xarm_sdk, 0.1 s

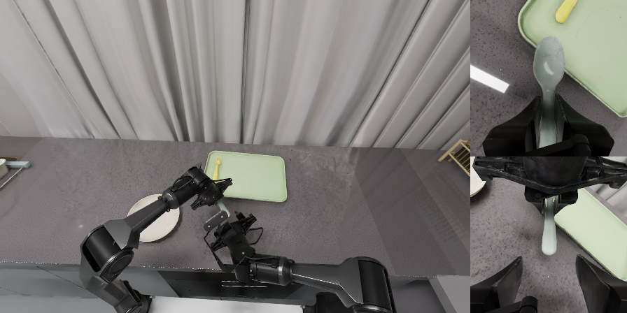R 229 6 114, 78 23 -58, 52 -76 39, 62. L 321 57 97, 33 -17 -93, 52 -79 32, 14. Camera -103 -18 787, 68 2 -73, 5 -100 2
right.set_servo_cartesian([229.3, 5.6, 114.0, 146.5, -45.5, 59.4])
right.set_gripper_position(529)
left.set_servo_cartesian([321.3, 56.7, 96.6, 160.8, -10.1, 36.6])
left.set_gripper_position(122)

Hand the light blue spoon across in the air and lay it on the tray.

right.set_servo_cartesian([231.9, -1.2, 117.7, 145.0, -45.6, 59.1])
right.set_gripper_position(522)
left.set_servo_cartesian([324.0, 53.8, 100.7, 159.6, -10.9, 36.4])
left.set_gripper_position(0)
